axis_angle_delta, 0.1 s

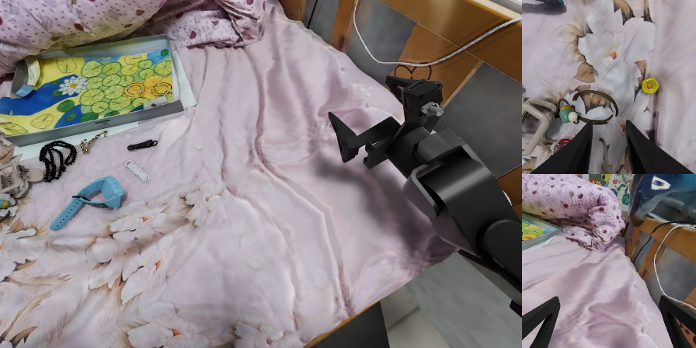R 492 -131 140, 91 42 -5, 41 -85 33, 99. L 321 508 48, -3 -25 -97, -94 35 -6, 33. Base. Camera 218 27 401, 48 0 -87, 0 -100 0

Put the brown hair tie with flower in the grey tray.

right position: 0.0 0.0 0.0
left position: -0.2 0.0 -0.3; rotation: -0.11 0.99 -0.06 0.4; gripper: 3.4
base: 0.0 0.0 0.0
